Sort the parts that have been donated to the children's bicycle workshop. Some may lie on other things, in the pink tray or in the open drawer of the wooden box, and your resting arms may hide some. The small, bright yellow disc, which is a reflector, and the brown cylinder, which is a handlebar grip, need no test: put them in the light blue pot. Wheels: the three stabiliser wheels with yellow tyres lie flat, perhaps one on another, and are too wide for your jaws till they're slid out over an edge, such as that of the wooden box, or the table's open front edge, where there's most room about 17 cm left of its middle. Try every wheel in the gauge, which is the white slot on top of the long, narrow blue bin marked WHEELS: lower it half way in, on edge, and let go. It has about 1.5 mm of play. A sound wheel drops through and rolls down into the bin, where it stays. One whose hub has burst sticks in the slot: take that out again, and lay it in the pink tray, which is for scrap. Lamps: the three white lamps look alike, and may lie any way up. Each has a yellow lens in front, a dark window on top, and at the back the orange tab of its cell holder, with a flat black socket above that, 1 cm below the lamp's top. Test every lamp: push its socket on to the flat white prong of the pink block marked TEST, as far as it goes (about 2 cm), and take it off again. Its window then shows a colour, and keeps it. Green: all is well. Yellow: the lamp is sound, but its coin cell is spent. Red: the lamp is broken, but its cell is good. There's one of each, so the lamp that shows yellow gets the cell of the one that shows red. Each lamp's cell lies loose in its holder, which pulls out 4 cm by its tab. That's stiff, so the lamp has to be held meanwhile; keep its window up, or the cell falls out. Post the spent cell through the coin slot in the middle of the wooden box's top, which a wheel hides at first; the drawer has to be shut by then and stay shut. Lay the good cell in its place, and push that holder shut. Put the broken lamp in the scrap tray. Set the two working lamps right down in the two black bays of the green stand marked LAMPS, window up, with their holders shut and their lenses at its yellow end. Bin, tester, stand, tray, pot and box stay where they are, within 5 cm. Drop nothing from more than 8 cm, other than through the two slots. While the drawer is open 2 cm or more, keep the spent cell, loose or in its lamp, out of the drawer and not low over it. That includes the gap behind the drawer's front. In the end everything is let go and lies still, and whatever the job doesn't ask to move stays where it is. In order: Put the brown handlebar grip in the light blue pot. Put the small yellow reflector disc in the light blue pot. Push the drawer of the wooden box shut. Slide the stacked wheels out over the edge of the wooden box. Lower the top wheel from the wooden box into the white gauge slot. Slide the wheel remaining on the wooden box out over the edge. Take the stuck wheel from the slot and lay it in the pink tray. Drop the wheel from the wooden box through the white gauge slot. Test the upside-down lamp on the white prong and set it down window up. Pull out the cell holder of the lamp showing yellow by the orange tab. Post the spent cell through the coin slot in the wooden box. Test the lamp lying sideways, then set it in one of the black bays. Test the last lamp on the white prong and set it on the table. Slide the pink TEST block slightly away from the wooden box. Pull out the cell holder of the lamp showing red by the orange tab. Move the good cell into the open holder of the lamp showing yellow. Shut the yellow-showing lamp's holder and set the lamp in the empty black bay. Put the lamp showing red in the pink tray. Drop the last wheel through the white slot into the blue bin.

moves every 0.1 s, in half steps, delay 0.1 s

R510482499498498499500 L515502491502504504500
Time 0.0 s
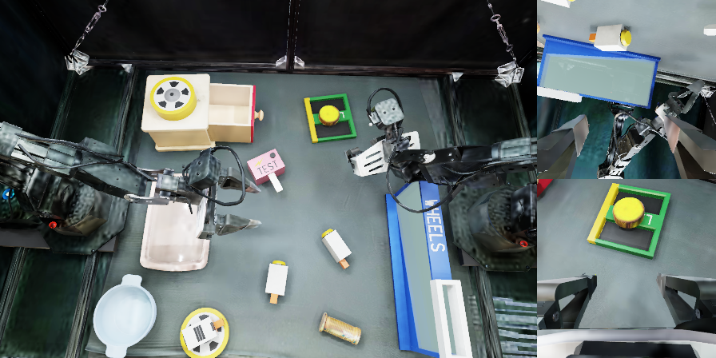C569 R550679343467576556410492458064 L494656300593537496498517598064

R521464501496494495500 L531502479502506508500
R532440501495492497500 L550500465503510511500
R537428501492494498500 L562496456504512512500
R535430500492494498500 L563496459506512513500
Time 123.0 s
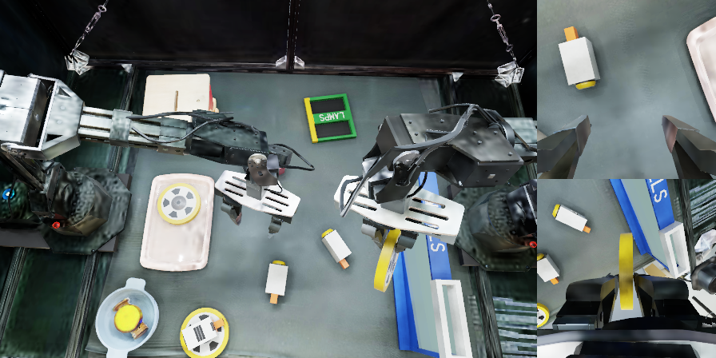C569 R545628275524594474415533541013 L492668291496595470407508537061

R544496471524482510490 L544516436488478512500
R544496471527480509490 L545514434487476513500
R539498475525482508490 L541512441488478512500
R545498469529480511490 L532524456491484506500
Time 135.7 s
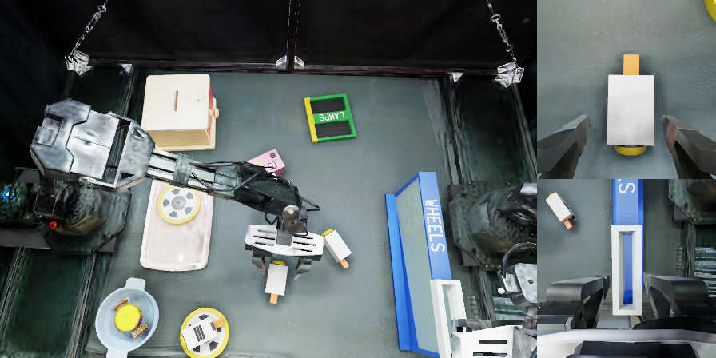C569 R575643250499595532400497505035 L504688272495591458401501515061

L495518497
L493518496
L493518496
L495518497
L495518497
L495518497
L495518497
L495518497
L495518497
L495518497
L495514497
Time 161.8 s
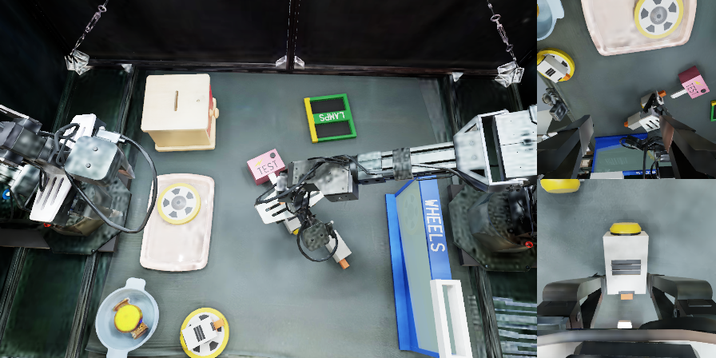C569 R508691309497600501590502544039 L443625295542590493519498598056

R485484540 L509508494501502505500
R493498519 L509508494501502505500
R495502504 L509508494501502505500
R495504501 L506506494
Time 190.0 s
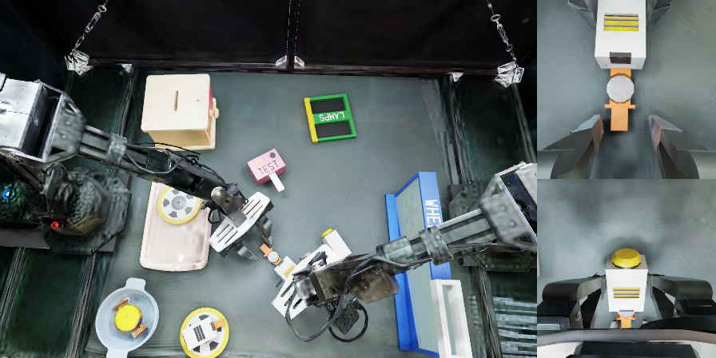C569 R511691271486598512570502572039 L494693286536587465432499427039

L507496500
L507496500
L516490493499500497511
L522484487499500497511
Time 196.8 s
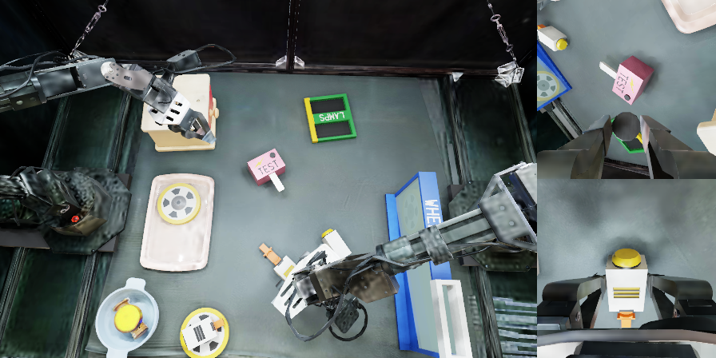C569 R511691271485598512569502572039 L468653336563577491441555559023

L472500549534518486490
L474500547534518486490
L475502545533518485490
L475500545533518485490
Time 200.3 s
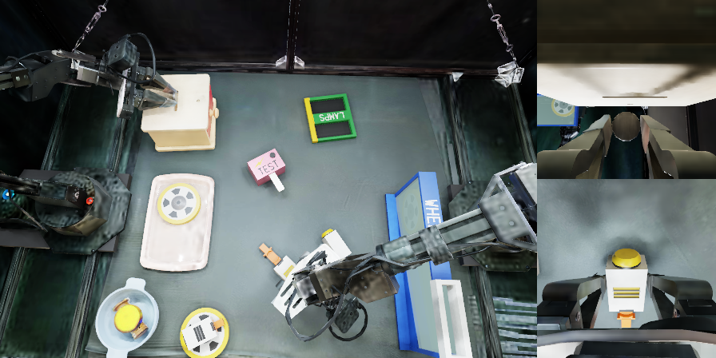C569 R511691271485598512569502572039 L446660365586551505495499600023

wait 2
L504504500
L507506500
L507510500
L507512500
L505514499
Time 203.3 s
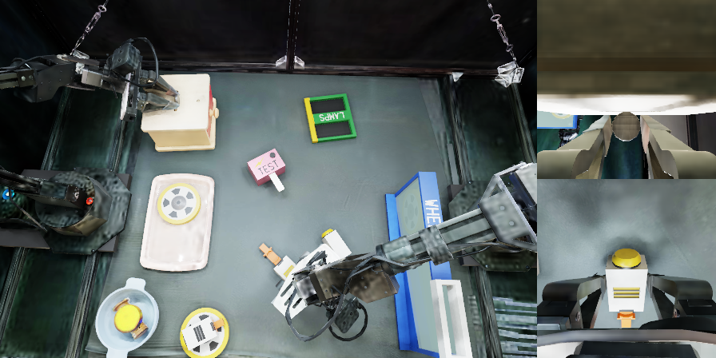C569 R511691271485598512569502572039 L446663365586551505495499600023

L488502500
L487502502
L486502501
L485502502
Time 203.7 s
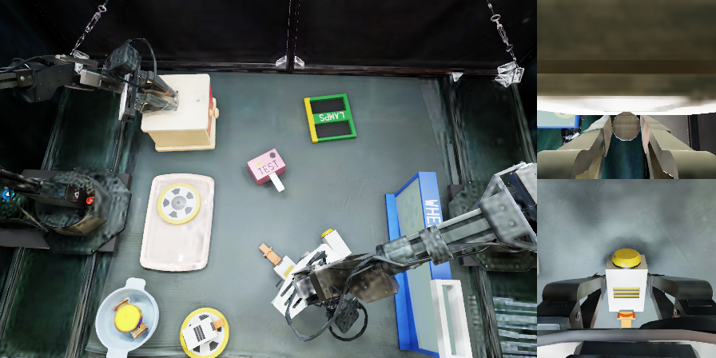C569 R511691271485598512569502572039 L445663365586551504496499600023

L485502502
L487502502
L491500504
L492498505
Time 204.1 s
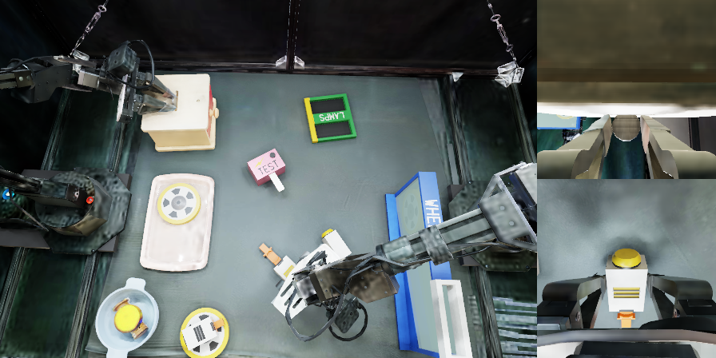C569 R511691271485598512569502572039 L444664364586551503496499600023

L492498505
L492498505
L494498506
L494498506
L495498504
L495498504
L494498506
L495498504
L495498504
L495498504
L495498504
L495498504
L495498504
L495498504
L495500504
L495498504
L495500504
L495498504
L495500504
L495498504
L495498504
L495498504
L499500502
L503502502500500500490
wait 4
L503502499500500500514
L503502499500500500513
L501502498500502500511
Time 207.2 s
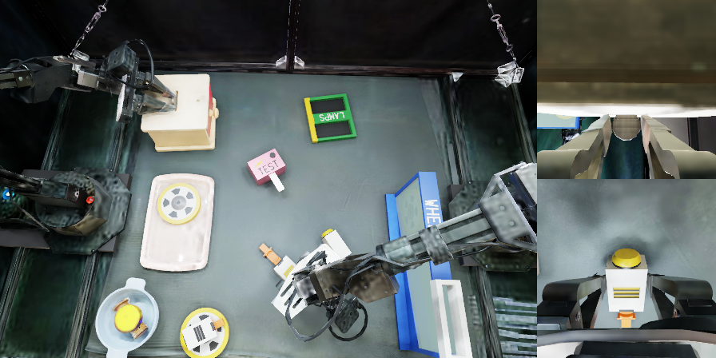C569 R511691271485598512569502572039 L444664364586551505495499600029

L501502494
L501502494
L500502496
L500502496
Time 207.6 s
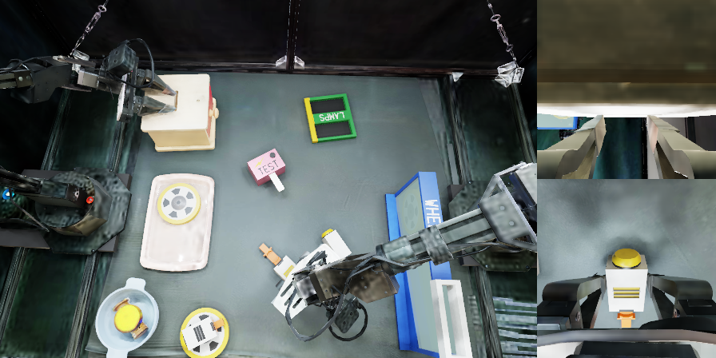C569 R511691271485598512569502572039 L444664365586551505495499600035

L503502495
L503502495
L500502496
L503502495
L503502495
L503502495
L503502495
L503502495
R500500500500500500518 L512482496
R500500500500500500518 L522462495
R500478500500500500515 L544440485502506501500
R501456498 L561424481504510500500
R498436499 L569448467506516501500
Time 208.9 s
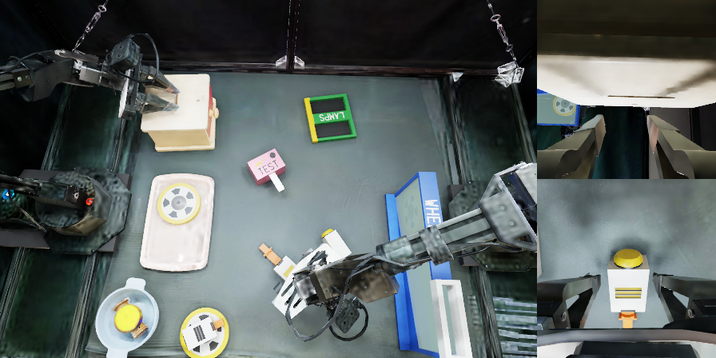C569 R511690272487598512569500572055 L448659363585552502496501600035

R493424496 L569476456508522502500
R494420494 L566494449508522502500
R494438494 L548492464504516500500
R497434493496502502500 L548494464504514500505
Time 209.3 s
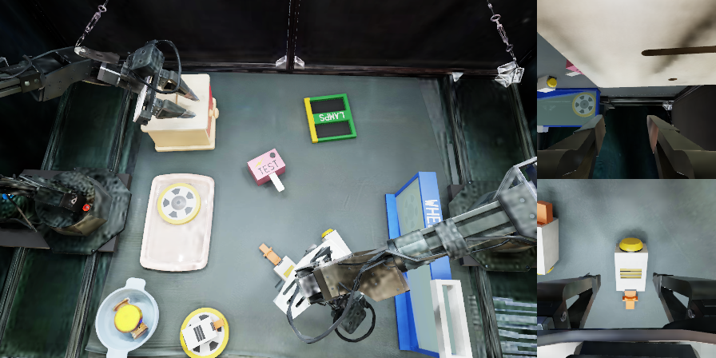C569 R512680272487598513569500572055 L459657355584555493509498600035

R501422494495504501500 L555498461503516502505
R503408495493506503500 L566500449503522502500
R500428496495504504500 L551498463502516501500
R500428496495504504500 L550500465502514501500
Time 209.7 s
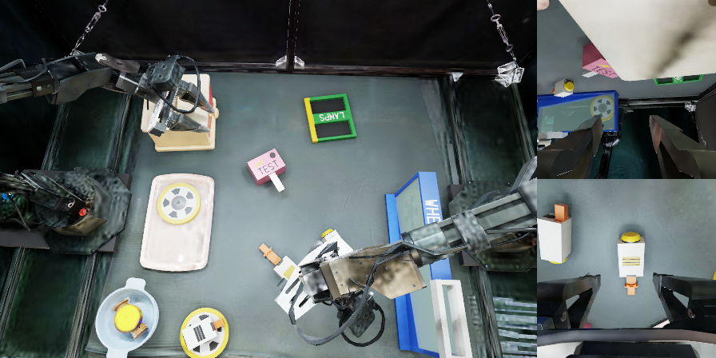C569 R513669271488599511571501570055 L468658347581557486520496598039

R502420497496506502500 L556500462502516501500
R503406495496508502500 L567502447501522503500
R502428497496506502500 L552498461502516501500
R503428495495506504500 L549500462502516501500
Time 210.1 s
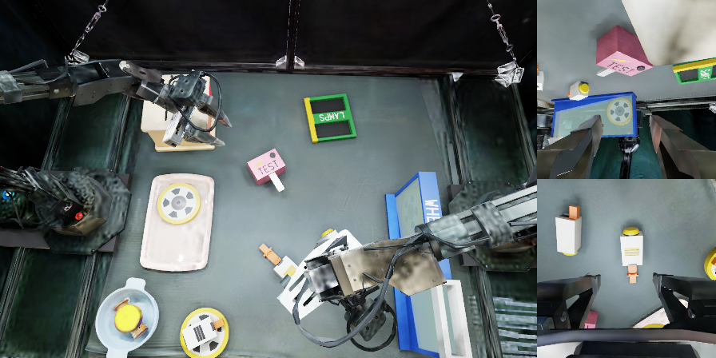C569 R514658271489599511573501568055 L477660339578559478530496595039

R505422496495506504500 L556502459501516503500
R507408497495508504500 L567502447501520503500
R504428498496506502500 L551498459502516501500
R504428498496506502500 L550498460503516502506
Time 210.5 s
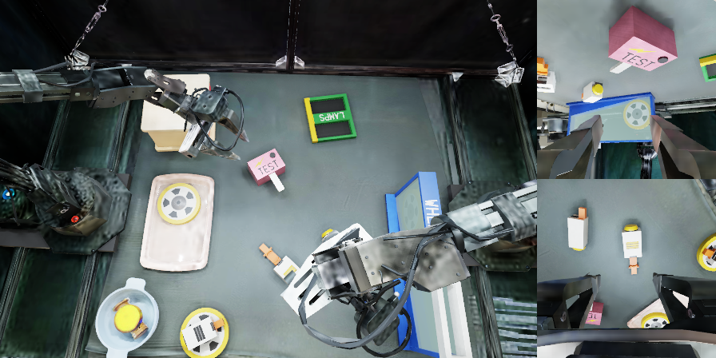C569 R516648271489599510575502566055 L484661333574561471539496592039

R505420496496508502500 L557500460503518502506
R507408497493508503500 L566502446503522502500
R505430496495506504500 L551498459502516501500
R507428500495506504500 L551496459502516501500
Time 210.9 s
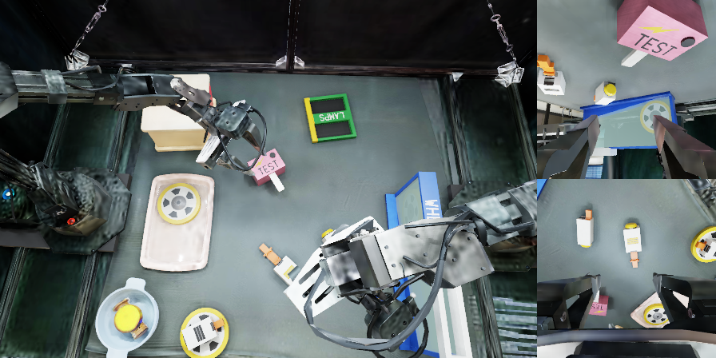C569 R517635271490599509578503563055 L494663324568563463550496586045

R507420500496508502500 L558496458502518501500
R510412499495508501500 L566496446503522502500
R508436498496506500500 L550492456503516499500
R518454497494512499500 L550492456503516499505
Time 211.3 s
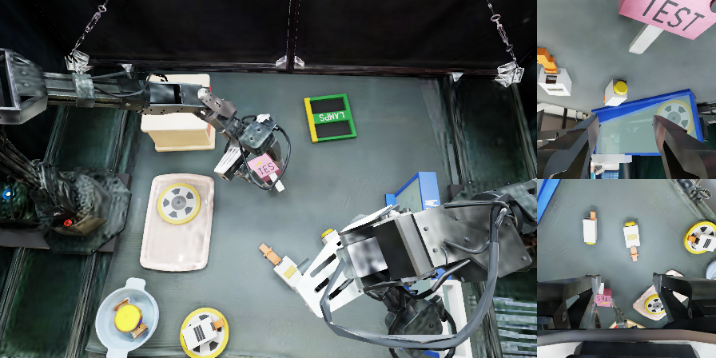C569 R519621271489599507580505560055 L503665316562565457559496580045

R530456497491518495500 L558494456502518501505
R540446499490520496500 L566494446503522502500
R531454500491516499500 L549492455503518499500
R539468501491518499500 L550490456503518499500
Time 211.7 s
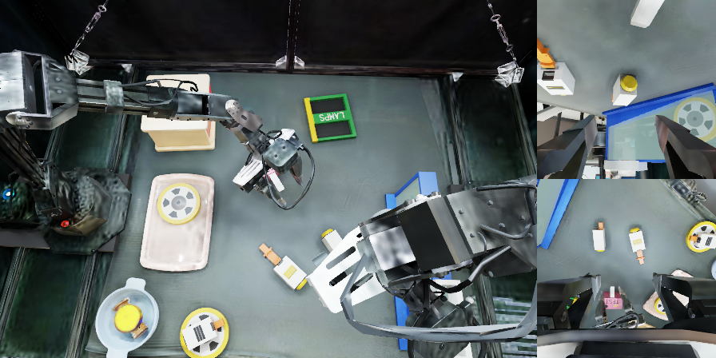C569 R525615270492600504585504552055 L512667308556567452568497574049

R548478501489522498500 L557490453502518501500
R561484500487524494500 L566490446503520502500
R547492500489516495500 L549486455503516499500
R551500501489518495500 L549486455503518499500
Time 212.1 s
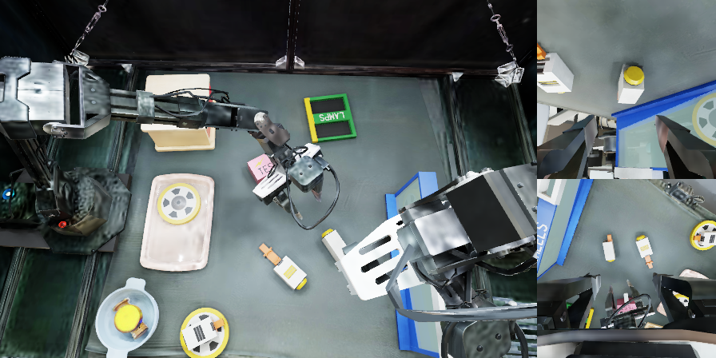C569 R533610270494600499591506541055 L521669301549570447575498566049

R564508499488524493500 L558486456503520499500
R566508500488524493500 L560486452503520499500
R568518500486522492500 L545496457502516497500
R566526500488520493500 L532502470502510497500
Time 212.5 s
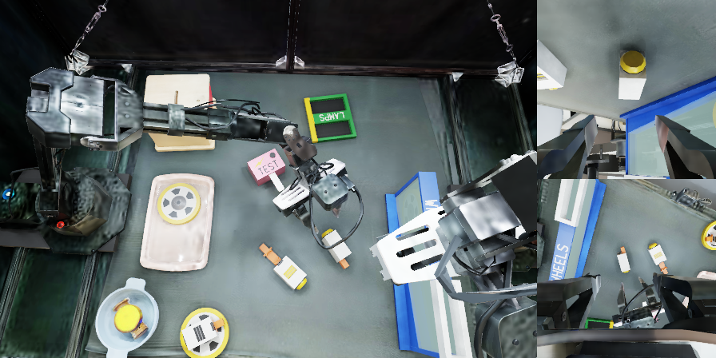C569 R544611270496600493596505528055 L529671294541571443582499557049

R558526501490518494500 L525504482502506497500
R540522499493512493500 L518494490
R532522498494510494500 L513490494
R526524500494510494500 L510486495
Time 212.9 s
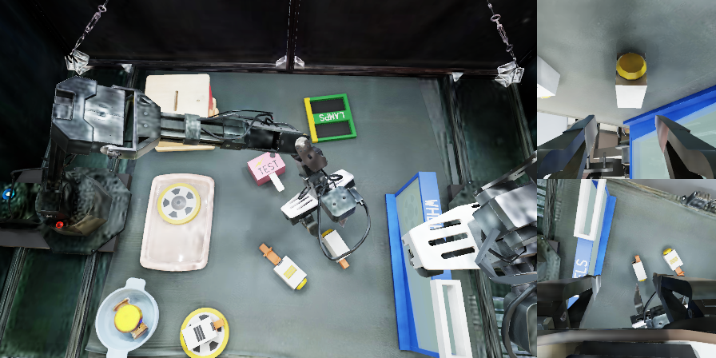C569 R554614270498599488598504519055 L532676291538572442584499555049

R524522498494508494500 L510486495499502495500
R520518498496506495500 L510484495
R515516498496506495500 L510482495500500493500
R510514499498504496500 L510478495500500493500
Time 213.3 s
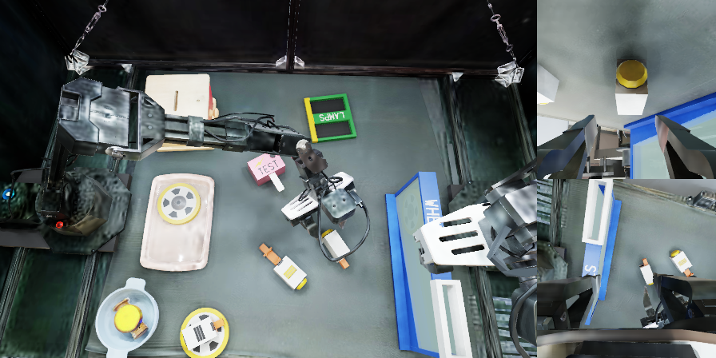C569 R558616271499599485599503515055 L532678291538572442584500554049

R508514498499504495505 L508478495
R508514498499504495505 L505478496
R511514497498504496500 L505478496
R509514496496504495500 L504480493
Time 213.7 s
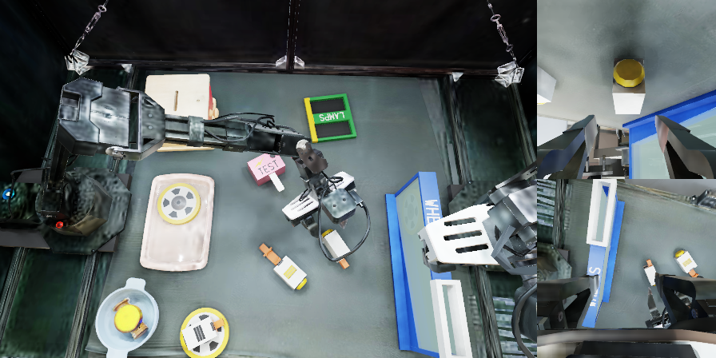C569 R560618271500599485599502513059 L532678291538572442584499554049

R505510496 L504478493
R501510498 L504480493
R498508499 L505478496
R497508498 L505478496
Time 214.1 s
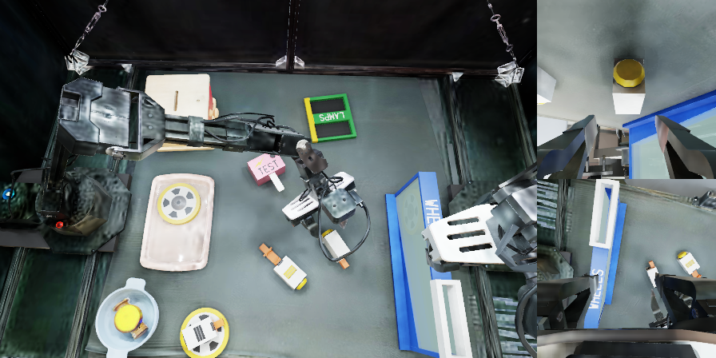C569 R561618271500599483599502512060 L532678291538572442584499554049

R497508498 L504478493
R497508498 L504478493
R498508496 L505478496
R498508496 L505478496
R497506498 L504478493
R497506498 L504478493
R497506498 L505478496
R497506498 L505478496
R497506498 L504478493
R497506498 L504478493
R497506498 L505478496
R496506500 L505478496
R498506499 L504478493
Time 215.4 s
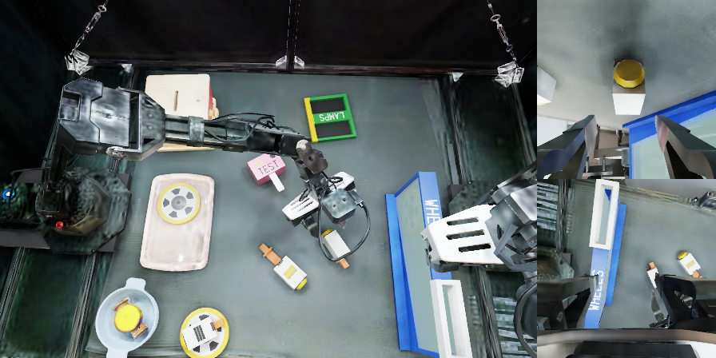C569 R561619270500599483599502512060 L532678291538572442584499554049

R498504499 L504478493
L505478496
L505478496
L504478493
L504478493
L505478496
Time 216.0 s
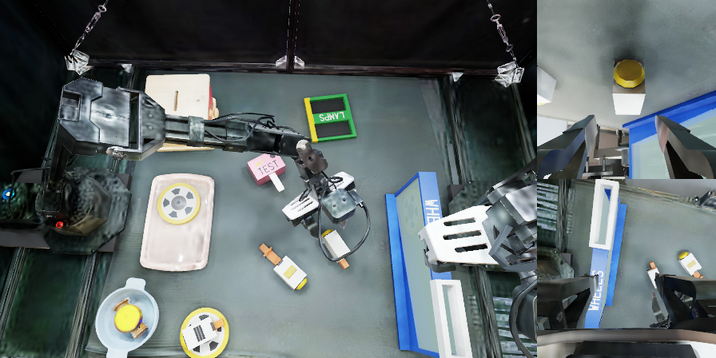C569 R561619270501599483599501511060 L532678291538572442584499554049

L505478496
L504478493
L504478493
L505478496
L504478493
L504478493
L505478496
L503478495
L504478493
L505476496
L503478495
L504478493
L505476496
L503478495
L504478493
L505476496
L503478495
L504478493
L505476496
L503478495
L504478493
L505476496
L504478493
L504478493
L503478495
L503478495
L505476496
L505476496
L504478493
L504478493
L503478495
L503478495
L505476496
L505476496
L504478493
L504478493
L503478495
L503478495
L505476496
L505476496
L504478493
L504476493
L503478495
L505476496
L505476496
L504476493
L503478495
L505476496
L505476496
L504478493
L503478495
L503478495
L505476496
L505476496
L504478493
L504478493
L503478495
L503478495
L504476493
L505476496
L505476496
L504478493
L503478495
L503478495
L505476496
L505476496
L503478495
L503478495
L504476493
L505476496
L505492491
L507506488499502497500
L507518488
L508516486
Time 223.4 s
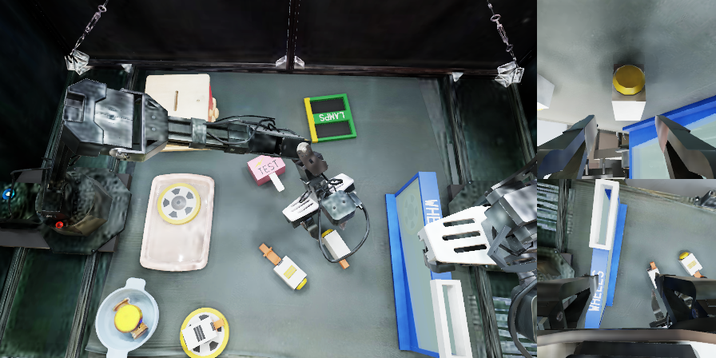C569 R561619270501599483599501511060 L532681290538572442584499554049

L509504489
L507498488
L508496491
L508496491
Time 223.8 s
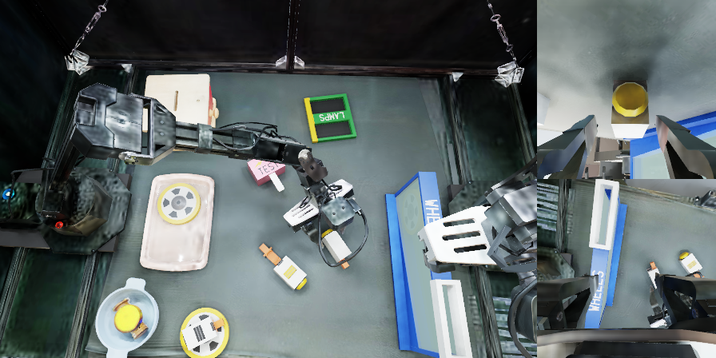C569 R561619270501599483599501511060 L533685289538572442584499554049

L506492490
L508492491
L506494490
L506494490
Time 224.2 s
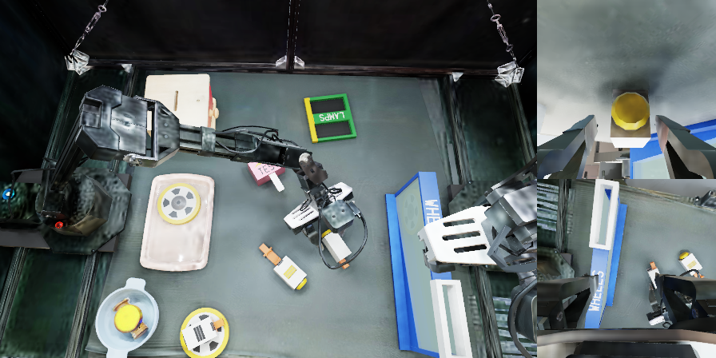C569 R561619270501599483599501511060 L533688289538572442584500554049

L507486493
L506482494
L506478494
L507476493
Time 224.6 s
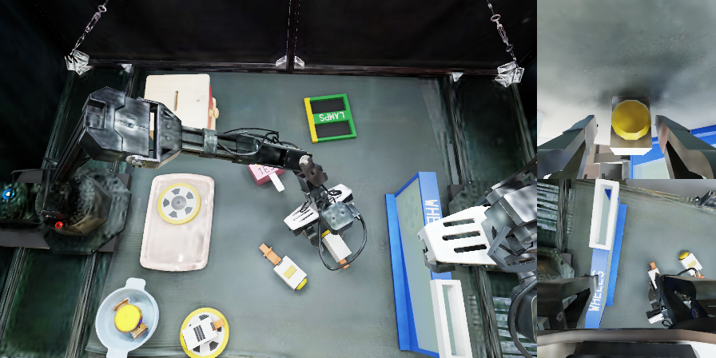C569 R561619270501599483599501511060 L533690288537572442584500554049

L507476493
L505480496
L505480496
L507480497
L507480497
L504480498
L504480498
L507480497
L507480497
L504480498
L504480498
L507480497
L507480497
L504480498
L504480498
L507480497
L505480499
L504480498
L504480498
L505480499
L505480499
L505480499499500497460
L504480498499500497460
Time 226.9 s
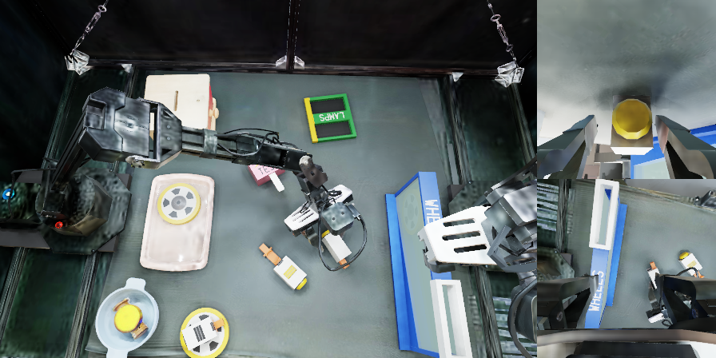C569 R561619270501599483599501511060 L533690288538572442584500554043

L505480499499500497464
L505480499499500497471
L505480499499500497471
L505480499499500497471
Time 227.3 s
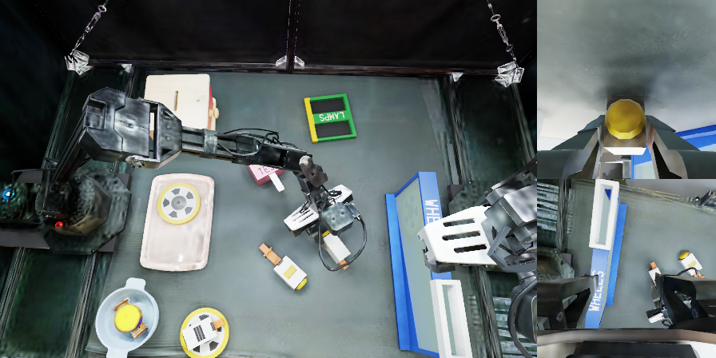C569 R561619270501599483599501511060 L533690288537572442584500554030

L507480500
L507480500
L507478500
L507480500
L507480500
L507480500
L507480500
L505482499
L504484500
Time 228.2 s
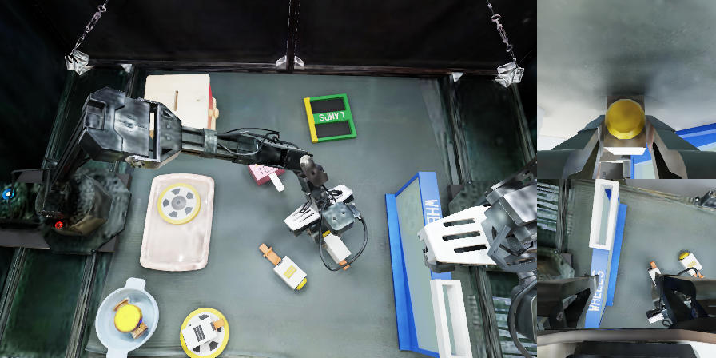C569 R561619270501599483599501511060 L534689288537572441584500554030

L503488499
L503488499
L503488499
L503488499
L503488499
L503488499
L503488499
L503490499
L503490499
L501494498
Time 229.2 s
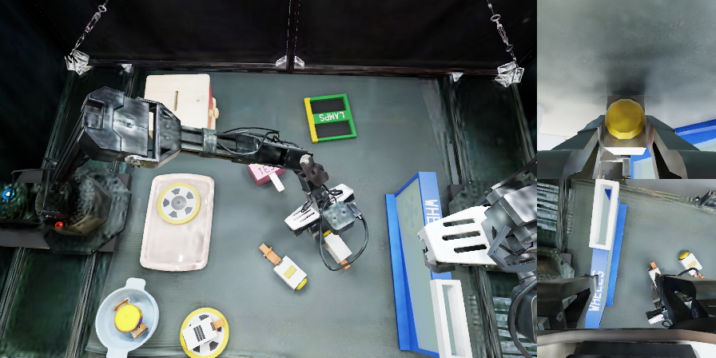C569 R561619270501599483599501511060 L534688288538572441584499554030

hold
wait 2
R488488512494506494500 L501476498
R474480524488514488500 L500456500
R459466540482524484500 L493434503506494501490
